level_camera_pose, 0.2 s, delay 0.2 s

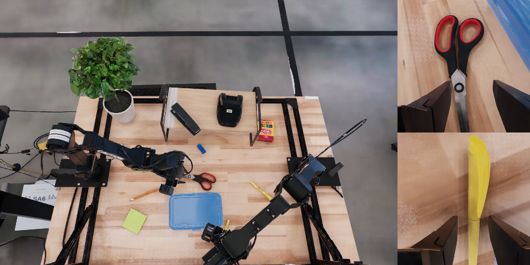R 109 1037 29, -3 99 11, -92 -7 38, 26. L -51 997 260, 64 76 -8, -29 14 -95, 36. Camera 1051, 1 91 42, 100 -1 0
R527759257497599511408493538026 L487749315564576492471514405036

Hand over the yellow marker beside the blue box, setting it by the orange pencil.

R527760257497599512408493537000 L487745310568573496463529412037
